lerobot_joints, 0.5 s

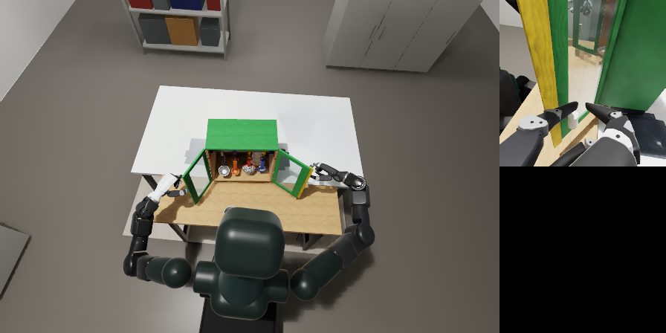R joints -55 -55 35 39 40 -15 59, 498 -262 230, -14 92 -38, 98 18 8, 8, tips 20 77 203, 16 109 200, 3 69 135, -20 76 137, -43 84 138. L joints -8 45 15 -15 -8 -10 -30, 387 277 230, 23 -93 -28, 86 6 51, 12, tips 7 94 183, 9 129 179, 20 97 133, 42 104 129, 65 111 125. Camera -82 -16 1277, 49 2 -87, 9 -100 2
{"right_j1.pos": -54.5, "right_j2.pos": -55.2, "right_j3.pos": 35.2, "right_j4.pos": 39.3, "right_j5.pos": 40.1, "right_j6.pos": -15.3, "right_j7.pos": 58.6, "right_grip.pos": 9, "right_thumb_x.pos": 20.4, "right_thumb_y.pos": 77.1, "right_thumb_z.pos": 202.8, "right_index_x.pos": 16.3, "right_index_y.pos": 108.9, "right_index_z.pos": 199.9, "right_middle_x.pos": 3.4, "right_middle_y.pos": 68.7, "right_middle_z.pos": 134.7, "right_ring_x.pos": -20.2, "right_ring_y.pos": 76.4, "right_ring_z.pos": 136.8, "right_little_x.pos": -43.1, "right_little_y.pos": 84.4, "right_little_z.pos": 138.0, "left_j1.pos": -8.0, "left_j2.pos": 44.5, "left_j3.pos": 15.5, "left_j4.pos": -15.2, "left_j5.pos": -8.0, "left_j6.pos": -9.5, "left_j7.pos": -29.6, "left_grip.pos": 14, "left_thumb_x.pos": 7.0, "left_thumb_y.pos": 93.6, "left_thumb_z.pos": 183.1, "left_index_x.pos": 9.3, "left_index_y.pos": 129.0, "left_index_z.pos": 178.7, "left_middle_x.pos": 19.6, "left_middle_y.pos": 96.9, "left_middle_z.pos": 132.6, "left_ring_x.pos": 41.9, "left_ring_y.pos": 103.8, "left_ring_z.pos": 129.0, "left_little_x.pos": 64.7, "left_little_y.pos": 110.8, "left_little_z.pos": 125.3}

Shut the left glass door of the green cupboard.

{"right_j1.pos": -54.5, "right_j2.pos": -55.2, "right_j3.pos": 35.2, "right_j4.pos": 39.3, "right_j5.pos": 40.1, "right_j6.pos": -15.3, "right_j7.pos": 58.6, "right_grip.pos": 7, "right_thumb_x.pos": 20.5, "right_thumb_y.pos": 76.5, "right_thumb_z.pos": 202.9, "right_index_x.pos": 16.3, "right_index_y.pos": 109.2, "right_index_z.pos": 200.0, "right_middle_x.pos": 3.4, "right_middle_y.pos": 68.7, "right_middle_z.pos": 134.7, "right_ring_x.pos": -20.2, "right_ring_y.pos": 76.4, "right_ring_z.pos": 136.8, "right_little_x.pos": -43.1, "right_little_y.pos": 84.4, "right_little_z.pos": 138.0, "left_j1.pos": -3.3, "left_j2.pos": 29.5, "left_j3.pos": 13.1, "left_j4.pos": -33.0, "left_j5.pos": 14.9, "left_j6.pos": -5.3, "left_j7.pos": -20.3, "left_grip.pos": 10, "left_thumb_x.pos": 7.0, "left_thumb_y.pos": 93.5, "left_thumb_z.pos": 183.1, "left_index_x.pos": 9.3, "left_index_y.pos": 129.2, "left_index_z.pos": 178.7, "left_middle_x.pos": 19.6, "left_middle_y.pos": 96.9, "left_middle_z.pos": 132.6, "left_ring_x.pos": 41.9, "left_ring_y.pos": 103.8, "left_ring_z.pos": 129.0, "left_little_x.pos": 64.6, "left_little_y.pos": 110.8, "left_little_z.pos": 125.3}
